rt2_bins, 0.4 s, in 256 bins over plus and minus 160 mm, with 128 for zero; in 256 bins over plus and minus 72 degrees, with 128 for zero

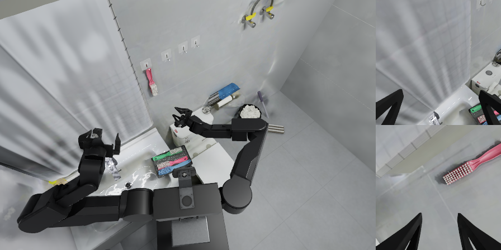R 516 23 414, 70 71 -5, 42 -35 84, 49. L 265 308 680, 93 0 -36, -11 -96 -28, 99. Camera -119 -8 1383, 49 -3 -87, -10 -100 -2

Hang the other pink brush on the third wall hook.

0 116 103 98 75 123 155 127 128 128 128 128 128 128 2
